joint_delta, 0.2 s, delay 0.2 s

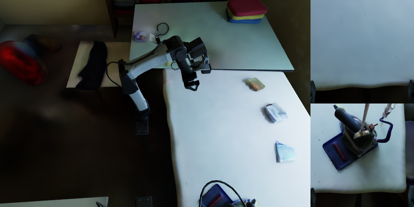R joints -12 77 99 -84 -7 -11, 274 -306 319, 49 2 -87, 2 -100 -1, 98. L joints 12 78 98 -85 6 11, 276 313 306, 44 -2 -90, 0 -100 2, 98. Camera 55 -208 967, 3 52 -85, 100 -6 0

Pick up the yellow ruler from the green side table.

L539473436550484483500
